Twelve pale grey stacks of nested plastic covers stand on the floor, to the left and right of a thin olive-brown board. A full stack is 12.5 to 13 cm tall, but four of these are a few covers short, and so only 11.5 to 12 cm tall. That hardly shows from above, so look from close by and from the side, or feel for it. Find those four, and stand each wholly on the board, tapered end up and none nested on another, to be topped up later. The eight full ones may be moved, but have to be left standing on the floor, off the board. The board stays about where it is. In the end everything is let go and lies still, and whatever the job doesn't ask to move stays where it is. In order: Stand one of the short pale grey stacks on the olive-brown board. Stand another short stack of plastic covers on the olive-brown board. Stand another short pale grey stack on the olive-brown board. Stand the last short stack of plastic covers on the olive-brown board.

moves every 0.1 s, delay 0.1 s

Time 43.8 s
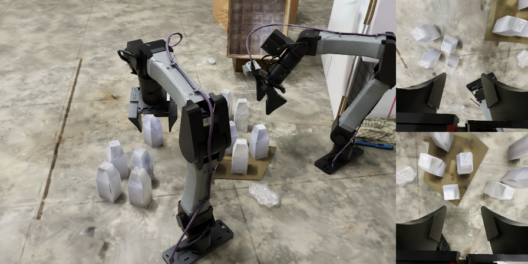C536 R555663515442581489477496597078 L469650463499593537600500501078

R523488506495493495500
R519492505495493495500
R516496505495494496500
R513499504495494496500
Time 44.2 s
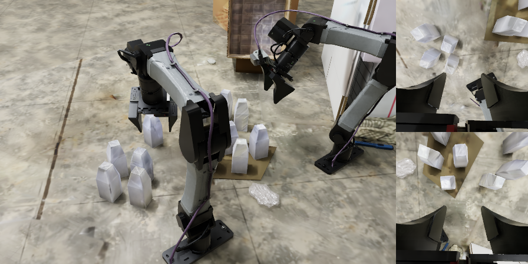C536 R561656520443582489476497597078 L469650463499593537600500501078

R511501503495495497500
R509501503495495497500
R507501502495495498500
R506502502495495498500
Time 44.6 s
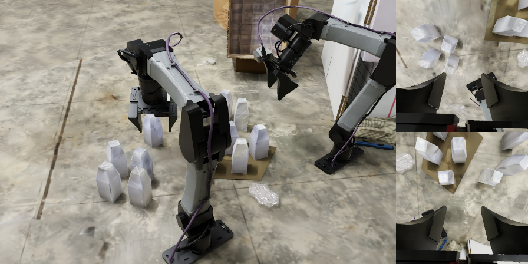C536 R565655523445582488475498597078 L469650463499593537600500501078

R505503501496495498500
R505503502496496498500
R505503502495496499500
R505503503495497499500
